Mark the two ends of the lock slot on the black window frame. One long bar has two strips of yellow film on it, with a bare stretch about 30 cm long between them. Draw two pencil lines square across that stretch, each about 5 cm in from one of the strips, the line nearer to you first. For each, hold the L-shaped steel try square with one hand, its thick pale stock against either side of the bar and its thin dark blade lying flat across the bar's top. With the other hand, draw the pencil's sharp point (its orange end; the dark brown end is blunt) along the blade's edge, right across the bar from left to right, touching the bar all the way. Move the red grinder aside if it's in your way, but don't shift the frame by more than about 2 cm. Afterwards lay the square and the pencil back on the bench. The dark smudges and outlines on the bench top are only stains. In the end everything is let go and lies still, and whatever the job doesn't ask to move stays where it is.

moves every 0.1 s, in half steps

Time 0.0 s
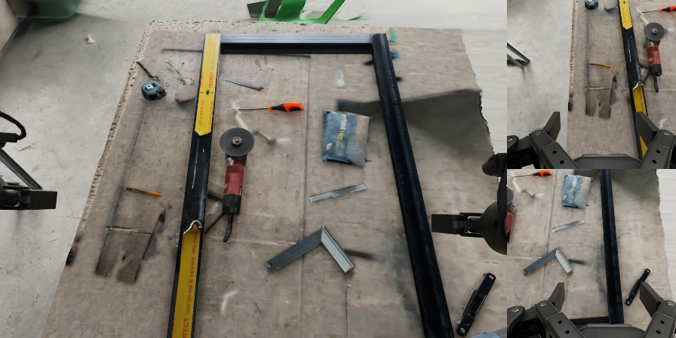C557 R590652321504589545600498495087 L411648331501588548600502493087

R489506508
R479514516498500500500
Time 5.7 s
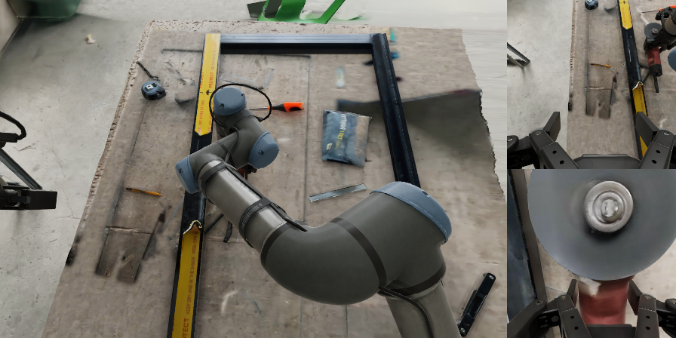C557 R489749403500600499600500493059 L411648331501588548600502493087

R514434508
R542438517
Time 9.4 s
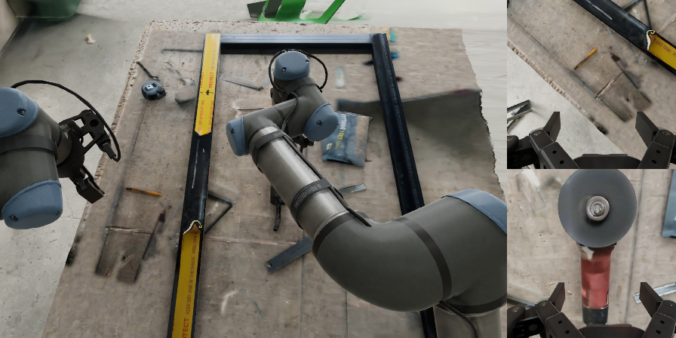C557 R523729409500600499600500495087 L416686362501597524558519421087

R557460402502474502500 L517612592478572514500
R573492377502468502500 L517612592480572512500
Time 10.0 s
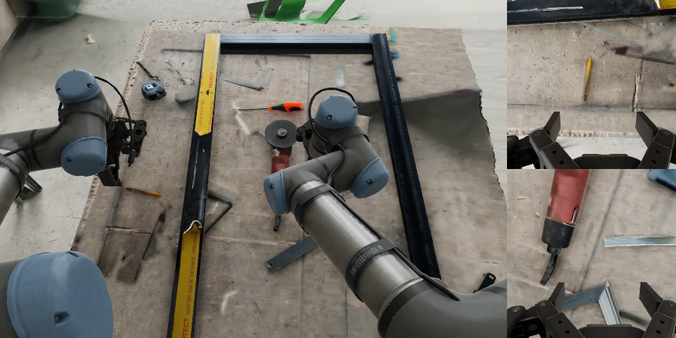C557 R544726373499600502596501527087 L421720389500600503489503401087

R577504368504466501500 L509614539490532502500
R578506370502466500500 L503584516496512501500
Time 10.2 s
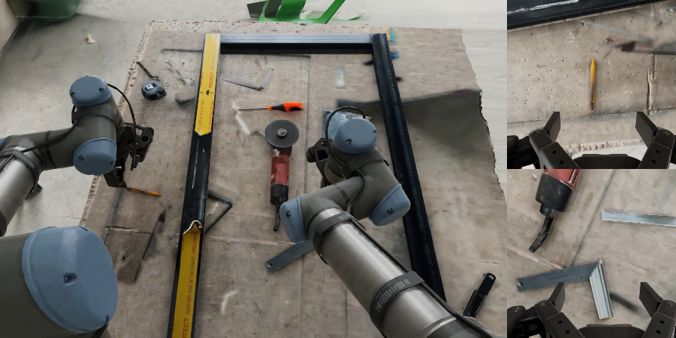C557 R551727361498600502593501537087 L421730392500600501480501402087

R576506370502466500500 L503560508498506500500
R563518391502472500500 L500526500
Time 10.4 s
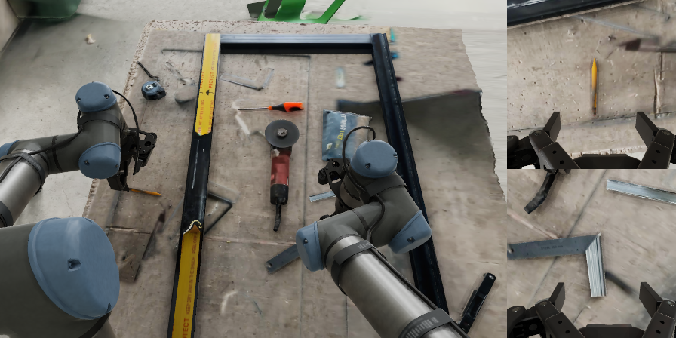C557 R558728349498600503588500547087 L421735393500600500479500402087

R553530411502478502500 L502512500
R528540452502488502500
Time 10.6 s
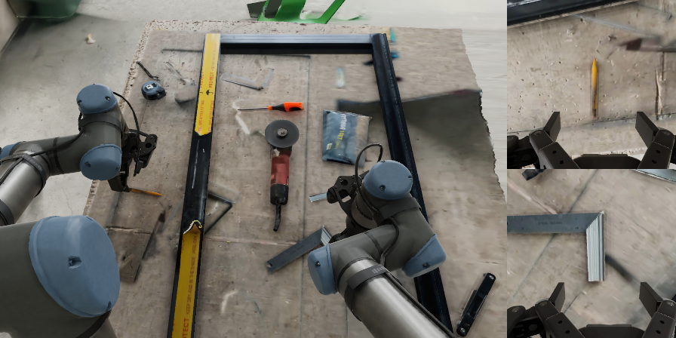C557 R562731342498600503585500553087 L421735393500600500479500402087

R514540477500494500500
R502524498
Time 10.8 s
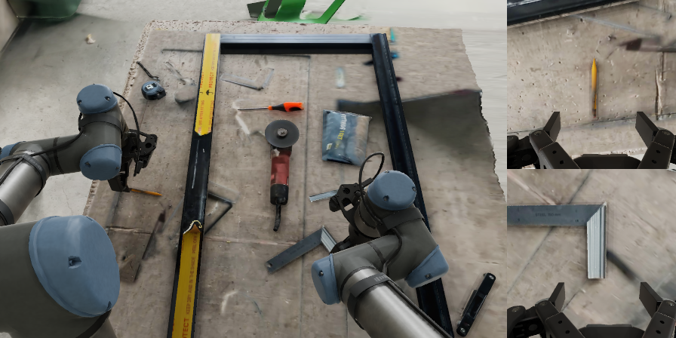C557 R563734341497600504584500554087 L421735393500600500479500402087

R502510498
hold
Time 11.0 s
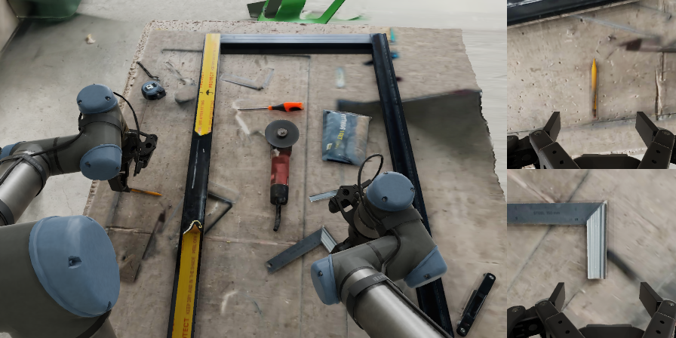C557 R563735340498600503584500554087 L422735393500600500479500402087

hold
R498512500502498500469 L498514500500500500468
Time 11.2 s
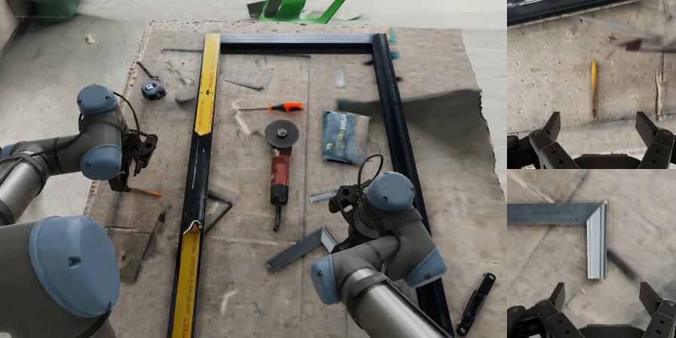C557 R563735340498600503584500554086 L422736393500600500479500402087

R496524501502498500469 L498526502498500500468
R494552499500500500470 L496554503498500500469
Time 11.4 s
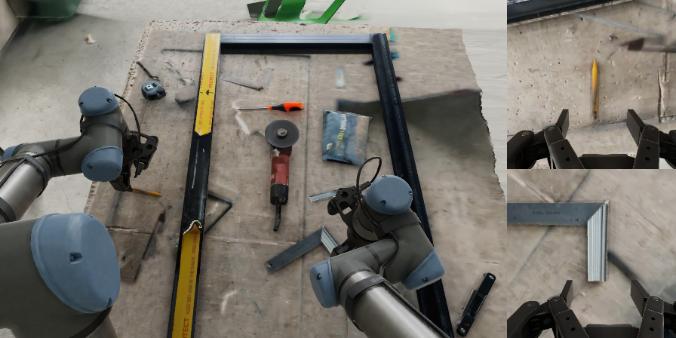C557 R563738340498600504584500554063 L422738393500600500479500402062

R494570499500500500486 L496572503500500500486
R496574499 L496574503
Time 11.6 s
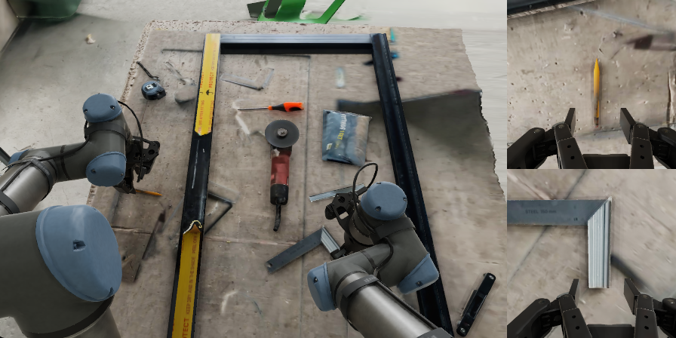C557 R562744340498600504584500554055 L421745393500600500479500402055

R498562498 L498564500
R500542500 L498542498
